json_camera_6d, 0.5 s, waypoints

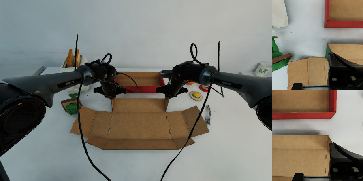R 163 32 597, -2 47 88, 100 1 2, 2. L -124 34 590, -6 47 88, 100 3 6, 2. Camera 512, 2 -73 -68
{"right": {"position": [0.163, 0.032, 0.597], "rotation": [-0.002, -0.882, 0.471, 1.000, 0.010, 0.022], "gripper": 0.002}, "left": {"position": [-0.124, 0.034, 0.590], "rotation": [-0.003, -0.881, 0.473, 0.998, 0.026, 0.056], "gripper": 0.002}}

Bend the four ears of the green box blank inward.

{"right": {"position": [0.159, 0.056, 0.567], "rotation": [0.006, -0.998, 0.066, 0.999, 0.004, -0.032], "gripper": 0.000}, "left": {"position": [-0.119, 0.059, 0.558], "rotation": [-0.022, -0.997, 0.071, 0.993, -0.014, 0.115], "gripper": 0.000}}
